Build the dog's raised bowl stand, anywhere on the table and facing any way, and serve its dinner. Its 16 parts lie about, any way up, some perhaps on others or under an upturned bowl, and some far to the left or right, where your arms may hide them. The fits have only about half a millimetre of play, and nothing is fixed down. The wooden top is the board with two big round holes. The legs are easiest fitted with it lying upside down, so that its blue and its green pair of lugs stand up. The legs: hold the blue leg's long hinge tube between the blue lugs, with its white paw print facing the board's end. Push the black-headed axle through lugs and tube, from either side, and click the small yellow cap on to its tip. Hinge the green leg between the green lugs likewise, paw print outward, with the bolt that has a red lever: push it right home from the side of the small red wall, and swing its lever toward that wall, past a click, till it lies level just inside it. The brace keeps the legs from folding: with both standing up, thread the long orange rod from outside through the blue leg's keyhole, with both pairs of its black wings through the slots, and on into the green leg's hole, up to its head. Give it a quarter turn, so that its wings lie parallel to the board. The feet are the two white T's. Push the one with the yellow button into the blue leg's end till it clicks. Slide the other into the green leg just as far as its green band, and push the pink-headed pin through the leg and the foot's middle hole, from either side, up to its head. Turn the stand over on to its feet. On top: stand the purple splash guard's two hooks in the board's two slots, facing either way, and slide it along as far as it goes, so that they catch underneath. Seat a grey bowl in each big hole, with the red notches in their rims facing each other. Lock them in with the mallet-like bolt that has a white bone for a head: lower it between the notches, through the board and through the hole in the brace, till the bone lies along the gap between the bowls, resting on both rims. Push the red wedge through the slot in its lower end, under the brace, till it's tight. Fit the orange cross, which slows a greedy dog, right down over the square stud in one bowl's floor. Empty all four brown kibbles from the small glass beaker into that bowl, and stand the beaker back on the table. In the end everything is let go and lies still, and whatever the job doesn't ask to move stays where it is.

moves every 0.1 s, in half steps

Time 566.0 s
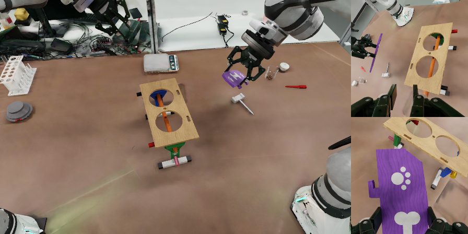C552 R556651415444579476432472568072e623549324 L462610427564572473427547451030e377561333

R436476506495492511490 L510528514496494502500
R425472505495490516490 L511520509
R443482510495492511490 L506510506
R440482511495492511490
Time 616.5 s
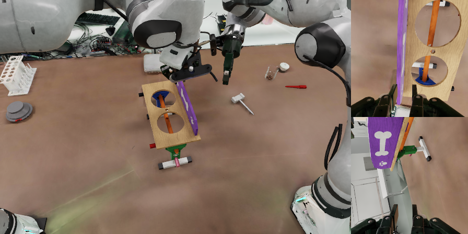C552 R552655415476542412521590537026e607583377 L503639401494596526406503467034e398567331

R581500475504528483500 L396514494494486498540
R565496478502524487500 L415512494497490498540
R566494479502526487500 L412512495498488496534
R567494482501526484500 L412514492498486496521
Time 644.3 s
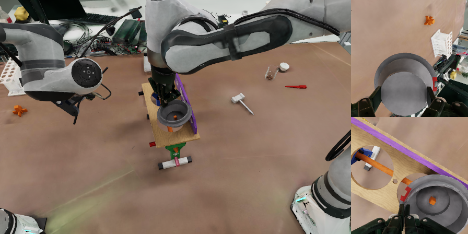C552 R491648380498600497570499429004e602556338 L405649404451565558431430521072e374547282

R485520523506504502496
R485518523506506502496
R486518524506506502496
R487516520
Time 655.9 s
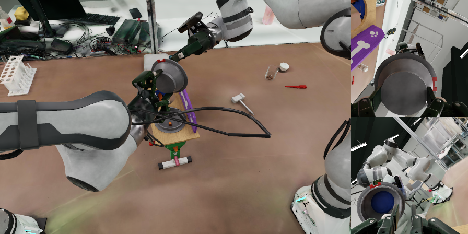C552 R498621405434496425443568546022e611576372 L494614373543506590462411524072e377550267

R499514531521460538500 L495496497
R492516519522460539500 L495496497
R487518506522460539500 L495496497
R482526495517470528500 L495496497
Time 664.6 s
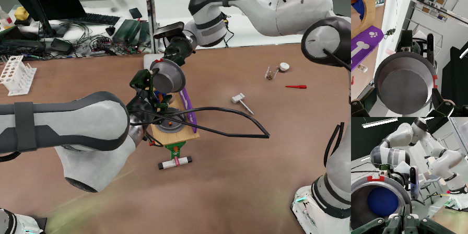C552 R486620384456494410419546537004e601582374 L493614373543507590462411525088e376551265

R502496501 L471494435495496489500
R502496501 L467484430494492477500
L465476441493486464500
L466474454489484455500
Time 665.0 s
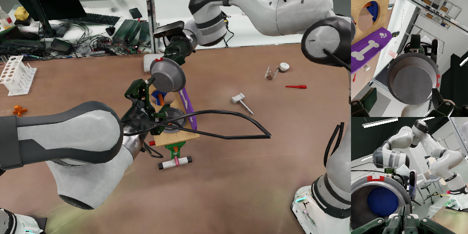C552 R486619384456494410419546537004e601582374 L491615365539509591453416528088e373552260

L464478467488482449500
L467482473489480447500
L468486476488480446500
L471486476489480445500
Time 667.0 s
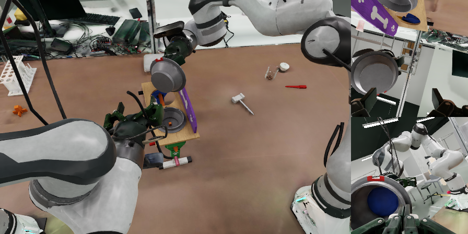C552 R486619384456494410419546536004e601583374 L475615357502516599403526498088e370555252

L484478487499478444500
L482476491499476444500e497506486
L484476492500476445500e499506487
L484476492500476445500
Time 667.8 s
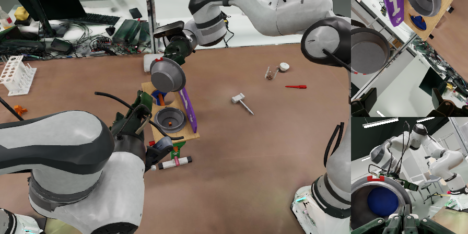C552 R486619384456494410419546536004e601583374 L470615355489526596433570473088e370555252

L484476492502474446500
L484476492504472447500
L483476493504472447500
L483476493504470447500
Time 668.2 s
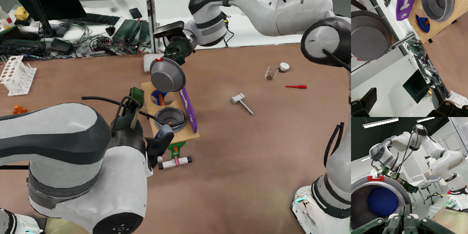C552 R486619384456494410419546536004e601583374 L468615354484532593456583464088e370556251

L481478492504470447500
L481478492504470447500
L481478492505470448500
L481476492505468448500
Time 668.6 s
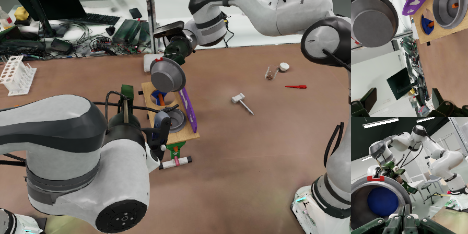C552 R486619384456494410419546536004e601583374 L466616353481538591479589459088e370557249

L484476495505476463500
L491476496505484477500
L493478496506490487500
L495480497506494492500
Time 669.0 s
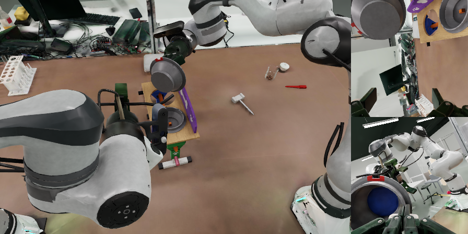C552 R486619384456494410419546536004e601583374 L465615353478541589495590457088e371557248

L495480497507494493500
L495480497506494494500
L495480497505496496500
L498486496
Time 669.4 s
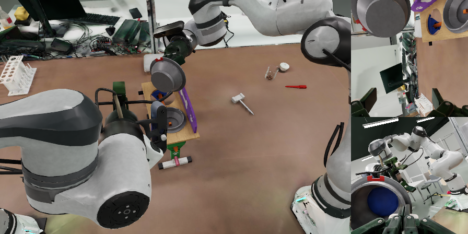C552 R486619384456494410419546536004e601583374 L464613353478540589498591459088e370558247

L499492497
hold
hold
L499504502
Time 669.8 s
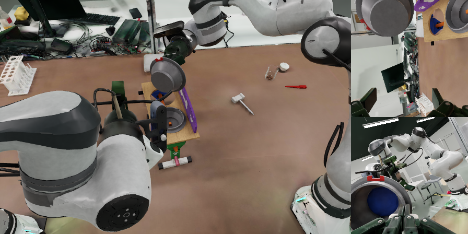C552 R486619384456494410419546536004e601583374 L464612353477538589498592460088e370558246

L499504502
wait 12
L496504499499492487500
L491504499499484473500
L487502498498476460500
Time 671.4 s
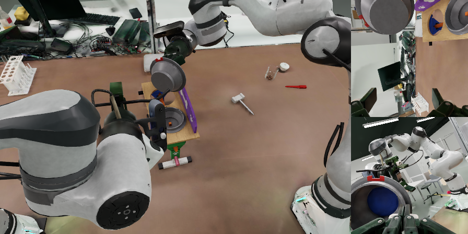C552 R486619384456494410419546536004e601583374 L463614352477542588506591459088e370558246

L483496501498472456500
L483488501501468455500
L484482499502468453500
L485478497504466455500
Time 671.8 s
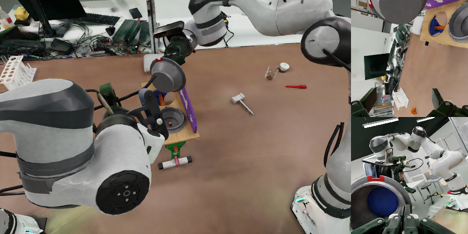C552 R486619384456494410419546536004e601583374 L461616352474550583532585459088e370558246

L484476499504466455500
L481476500505464456500
L481476500505464456500
L481476500504464457500
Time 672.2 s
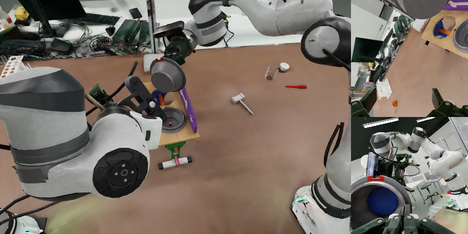C552 R486619384456494410419546536004e601583374 L459616351472557578557575466088e371559245

L481476500504464457500
L479476498503462459500
L479478498503462459500
L479478498503460459500
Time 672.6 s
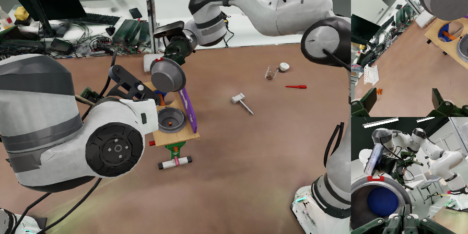C552 R486619384456494410419546536004e601583374 L456616351472564572577560477088e371560243

L479480498503460459500
L478480500504458462500
L478480500504458462500
L478480500503458463500
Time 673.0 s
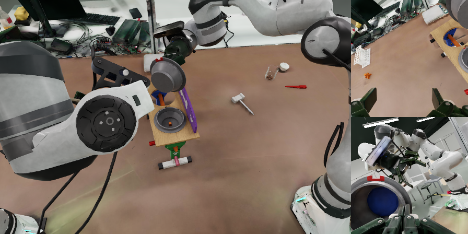C552 R486619384456494410419546536004e601583374 L454616351472571565590543493088e371561242

L478480500501458462500
L477480499500456464500
L477480499500456464500
L475480498500456467500
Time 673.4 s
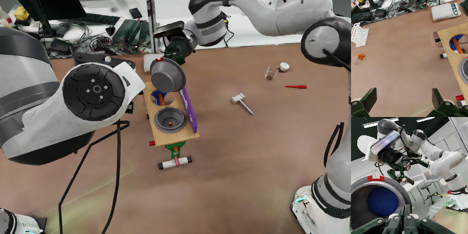C552 R486619384456494410419546536004e601583374 L452616350473577558596527509088e372562241

L476480496500456467500
L476482496499454468500
L476482496499454468500
L475482498498452470500
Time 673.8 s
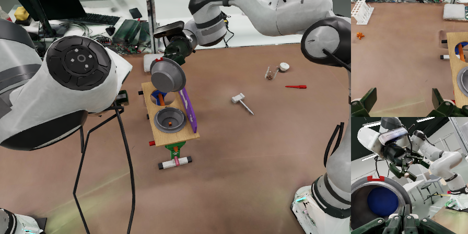C552 R486619384456494410419546536004e601583374 L449616350475583551595511529088e372562240

L475482498498452470500
L473482497495452471500
L473484497495452471500
L473484497494450472500
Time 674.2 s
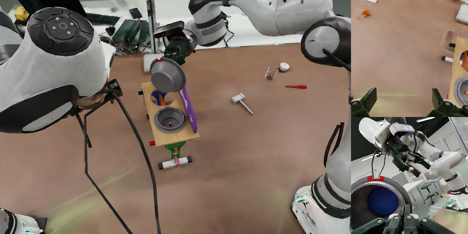C552 R486619384456494410419546536004e601583374 L446616349479589541585496552088e373563240

L473484497494450472500
L473484497493450474500
L472484496492450476500
L470486495491450477500
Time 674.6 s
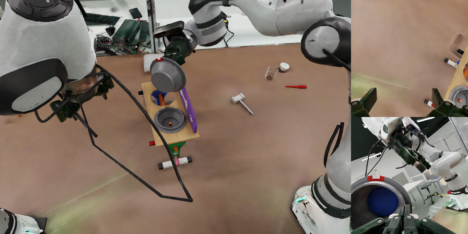C552 R486619384456494410419546536004e601583374 L443616349484594531570489571088e374563240

L470486495491450477500
L470486495490448479500
L470486495489448481500
L468488493488448482500
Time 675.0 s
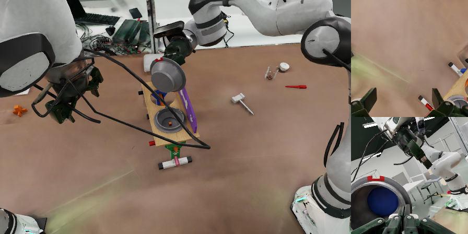C552 R486619384456494410419546536004e601583374 L440616348488597521549487586088e376563240

L470488495488448482500
L468488493485448483500
L468488493485448483500
L474488495491462489500
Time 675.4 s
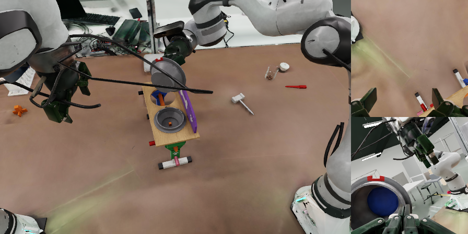C552 R486619384456494410419546536004e601583374 L436615347494599511526491596088e377563241

L476488496491466492500
L477490492490468493500
L475490491488466492500
L477490495492474494500
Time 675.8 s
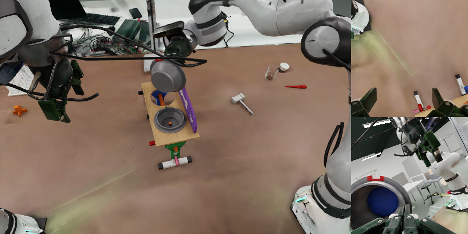C552 R486619384456494410419546536004e601583374 L433615347498600505512496599088e378562241

L479490496492474494500
L477492495491472496500
L480494494492476497500
L484494495496484499500
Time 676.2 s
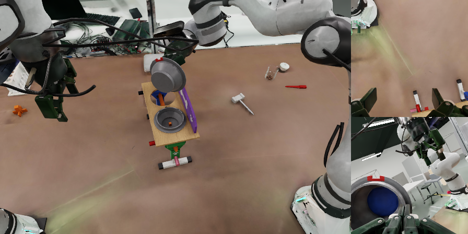C552 R486619384456494410419546536004e601583374 L431615347500600500502500600088e379562242

L491494496497490501500
L493494496499492502500
L493494496499492502500
L493494496499494502500
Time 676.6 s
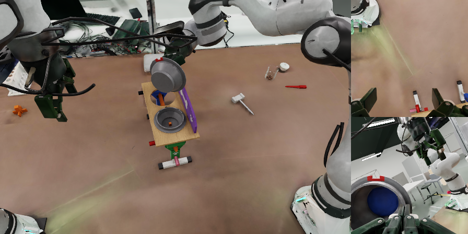C552 R486619384456494410419546536004e601583374 L431615346500600499500501600088e379562242

L494494498
L496494499
L498494499
hold
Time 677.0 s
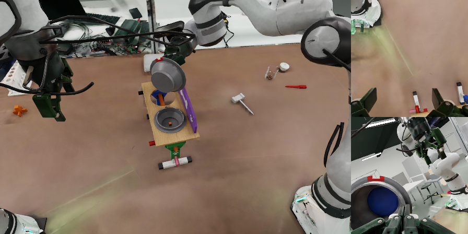C552 R486619384456494410419546536004e601583374 L430614346500600499499501600088e380563242

hold
hold
hold
hold
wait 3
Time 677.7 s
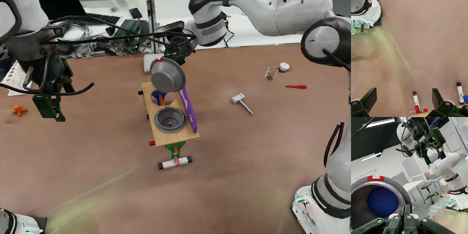C552 R486619384456494410419546536004e602583374 L430614346500600500499500600088e380563241

hold
R510502521
R522504543503500499497
R524508554518496498497
R522512558532492495497
R509518552542488494497
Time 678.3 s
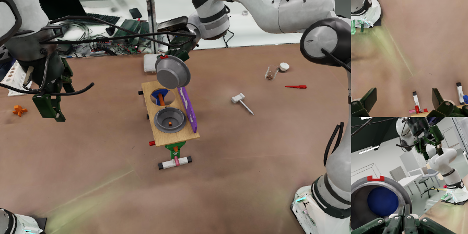C552 R490620390457501410419544539004e602584376 L430614346500600500499500600088e380563241

R495520540549486494497
R484526528551484495497
R475530520551482495497
R473532516552480498497
